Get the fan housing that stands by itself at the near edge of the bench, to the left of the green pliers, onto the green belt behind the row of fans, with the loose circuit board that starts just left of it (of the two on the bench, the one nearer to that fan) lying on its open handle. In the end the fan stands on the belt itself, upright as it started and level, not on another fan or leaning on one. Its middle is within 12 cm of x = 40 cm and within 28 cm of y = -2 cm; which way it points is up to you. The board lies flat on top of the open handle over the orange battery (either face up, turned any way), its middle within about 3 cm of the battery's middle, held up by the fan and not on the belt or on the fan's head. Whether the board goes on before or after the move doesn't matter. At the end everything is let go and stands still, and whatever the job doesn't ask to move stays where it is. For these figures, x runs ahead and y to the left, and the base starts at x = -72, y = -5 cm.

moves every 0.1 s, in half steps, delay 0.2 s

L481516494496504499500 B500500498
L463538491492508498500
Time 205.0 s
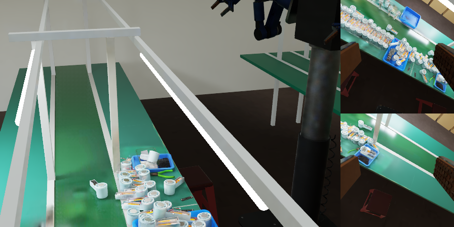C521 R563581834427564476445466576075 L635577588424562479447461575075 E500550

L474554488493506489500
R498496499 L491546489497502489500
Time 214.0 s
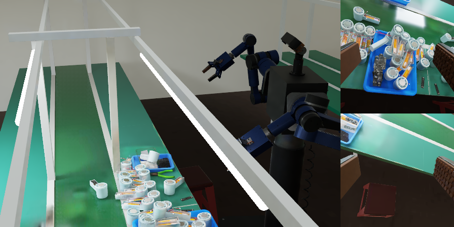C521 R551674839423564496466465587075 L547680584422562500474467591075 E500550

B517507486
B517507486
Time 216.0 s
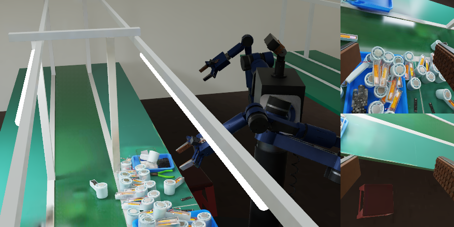C521 R546674842423564506479465591075 L507680590422562511487467594075 E500550

B518505486
B513503489
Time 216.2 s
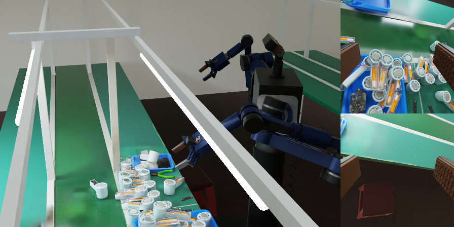C521 R545674843423564507480465591075 L503680591423562512488467594075 E500550

B509502493
hold
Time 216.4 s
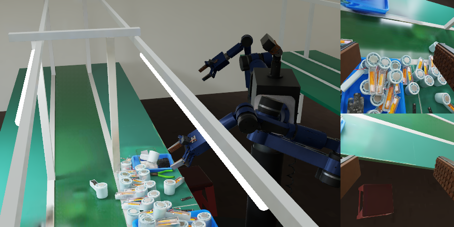C521 R545674843423564508481465592075 L499680592423562513489467594075 E500550

hold
hold
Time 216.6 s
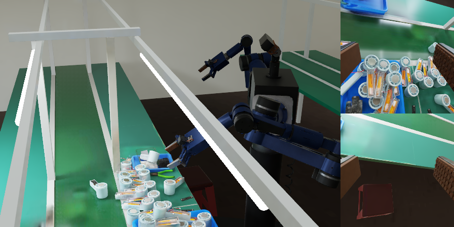C521 R545674843424564509481465592075 L498680592423562513490467594075 E500550

hold
hold
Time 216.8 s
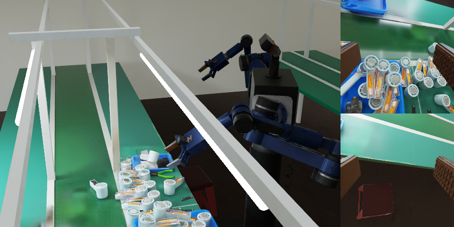C521 R545674843424564509481465592075 L498680592423562513490467594075 E500550

L505522534499508492500
L510544567499516482500
L521562588500518474500
L528570595500520470500
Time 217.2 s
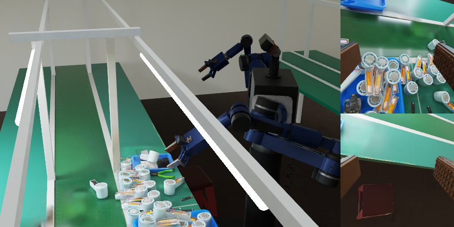C521 R545674843424564509481465592075 L499684599428567517492467594075 E500550

L537576592497520468500
L545580587495518464500
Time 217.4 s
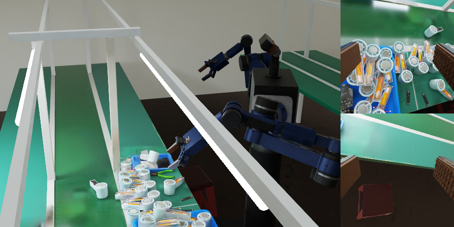C521 R545674843424564509481465592075 L502691609437574522495467594075 E500550

L545576574495514466500
L544572566494510469500
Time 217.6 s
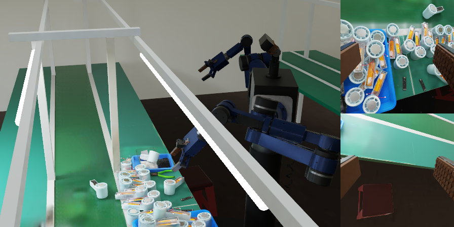C521 R545674843424564509482465592075 L505698616445580524495468595075 E500550

L539570557493506469495
L535570558491506469495
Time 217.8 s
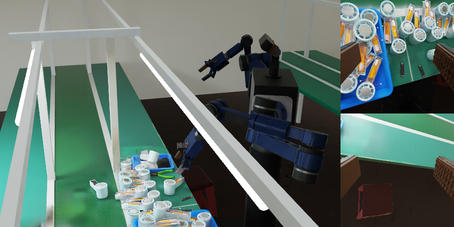C521 R545674843424564509482465592075 L511708625460588524494471596075 E500550

L530570554490500471489
L524566557490498475492
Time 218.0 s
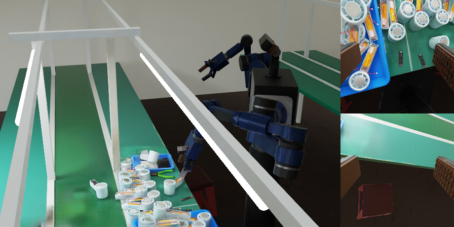C521 R545674843424564509482465592075 L514715631471593522492475596071 E500550

L519568560491494477488
L513568565491490477493
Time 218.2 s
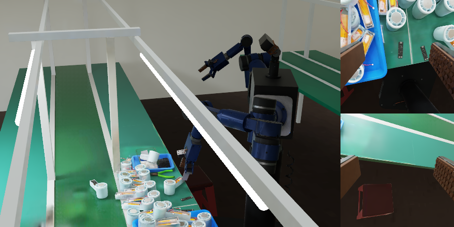C521 R545674843424564509482465592075 L516720635477595519489478597066 E500550

L510572573491488479488
L507574576490484483492
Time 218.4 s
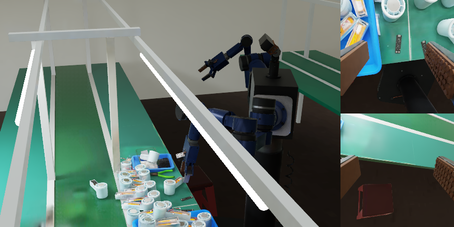C521 R544674843424564509482465592075 L518729643487598514481483597057 E500550

L510576583490482485489
L510576587492480487494
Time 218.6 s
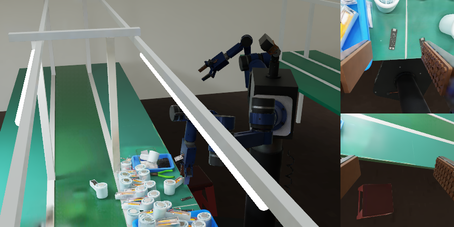C521 R544674843424564509482465592075 L518737651493599510473489596050 E500550

L511566577493482491500
L512558571493484493500
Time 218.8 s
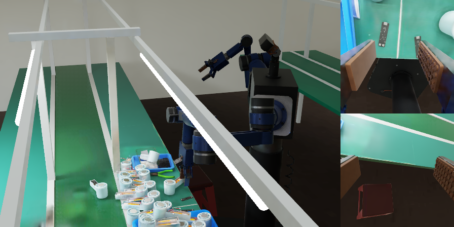C521 R544674844424564509482465592075 L518743658496600507467492594046 E500550

L510546555493486495500
L510536543495490497500
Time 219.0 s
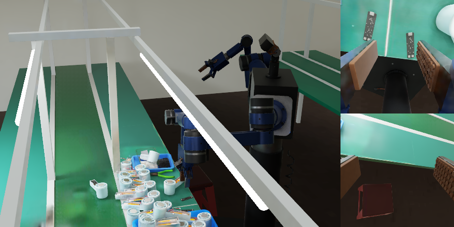C521 R545674844424564509482465592075 L519749666498600504460496592044 E500550

L505520523
L503506506
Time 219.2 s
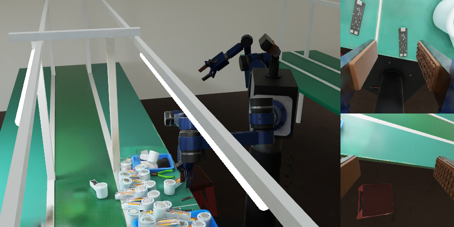C521 R545674844424564509482465592075 L520755672500600501455499589044 E500550

hold
hold
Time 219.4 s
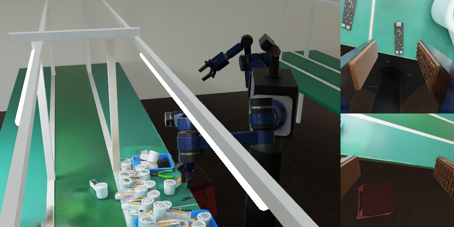C521 R545674844424564509482465592075 L521755673501600501455499589044 E500550

L503518504
L505536507
L509546507500498500495
